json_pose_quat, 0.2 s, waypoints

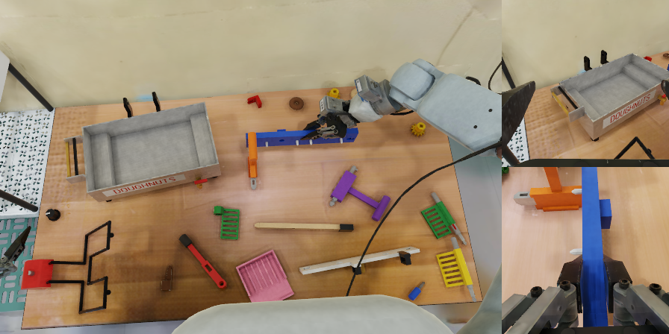R 546 -137 80, 0 70 -71, 100 0 -1, 16. L 299 445 317, 89 -38 -24, -39 -92 -2, 101. Camera 101 26 965, 38 -2 -92, -6 -100 0
{"right": {"position": [0.546, -0.137, 0.080], "rotation": [0.271, -0.656, -0.652, -0.267], "gripper": 0.016}, "left": {"position": [0.299, 0.445, 0.317], "rotation": [0.118, 0.769, -0.163, 0.606], "gripper": 0.101}}

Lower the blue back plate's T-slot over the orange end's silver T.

{"right": {"position": [0.546, -0.137, 0.077], "rotation": [0.271, -0.656, -0.651, -0.269], "gripper": 0.000}}
